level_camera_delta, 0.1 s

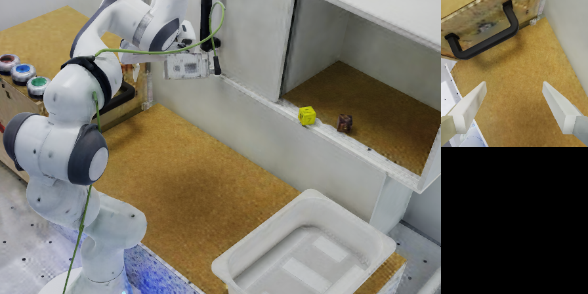R -138 979 1469, -20 93 30, 93 9 37, 80. Camera 1284, 4 64 77, 100 -6 0

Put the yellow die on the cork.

R545496474504498498500
